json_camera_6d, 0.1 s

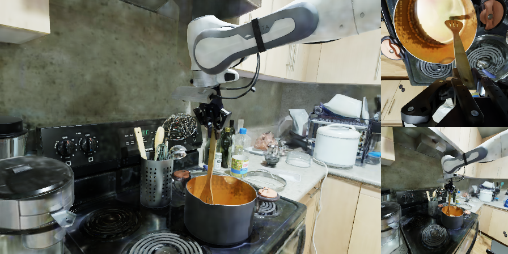R 77 25 742, 14 91 39, -73 -17 66, 25. Camera 440, 6 -98 -17
{"arm": {"position": [0.077, 0.025, 0.742], "rotation": [-0.669, 0.378, -0.639, -0.729, -0.168, 0.664], "gripper": 0.025}}

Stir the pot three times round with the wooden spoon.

{"arm": {"position": [0.080, 0.023, 0.745], "rotation": [-0.675, 0.389, -0.627, -0.719, -0.160, 0.676], "gripper": 0.000}}
